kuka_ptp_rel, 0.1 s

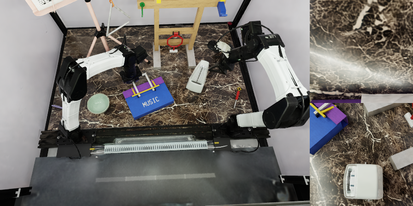R joints 6 75 73 -67 -34 -56, 272 -284 225, 26 58 -77, 91 -41 0, 74. L joints -46 122 98 -65 -3 -69, 288 108 51, 4 2 -100, 38 -92 0, 11. Camera -189 -3 878, 38 -1 -92, -4 -100 -1

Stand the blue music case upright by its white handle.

R: GRIP(74.6)
L: PTP_REL {A1 -1.28, A2 -2.01, A3 -1.10, A4 1.04, A5 -2.55, A6 0.27}
L: GRIP(0.0)
